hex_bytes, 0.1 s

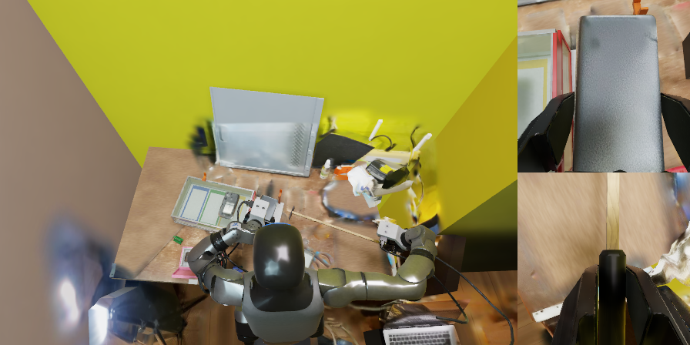R 406 1045 315, -31 94 14, 41 0 91, 18. L -9 1046 426, 25 71 66, 93 0 -36, 66. Camera 1156, -2 87 50, 100 2 0

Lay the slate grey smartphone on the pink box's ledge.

800800800800800800FFF81F7C27A07BD84884FB14
